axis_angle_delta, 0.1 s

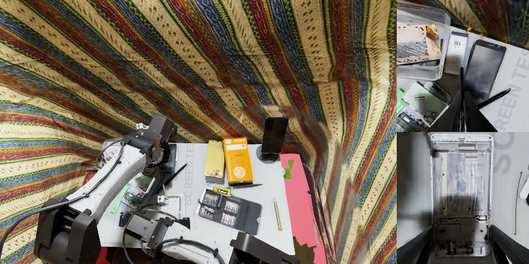R 200 42 20, 32 -2 -95, 0 -100 2, 66. L 414 93 88, 34 9 -94, 23 -97 -1, 5. Camera 64 -49 847, 50 -1 -87, -6 -100 -3

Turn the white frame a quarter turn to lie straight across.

right position: 0.1 0.0 0.2; rotation: 0.82 -0.53 -0.20 0.7; gripper: 5.5
left gripper: 0.0
